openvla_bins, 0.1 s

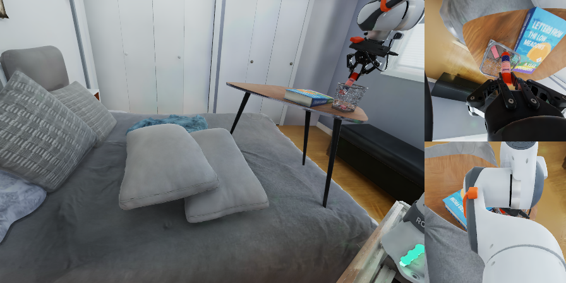R 662 -305 955, -1 69 72, -70 -52 49, 27. Camera 271, 8 -89 -45

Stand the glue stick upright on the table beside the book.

136 117 126 132 114 124 0
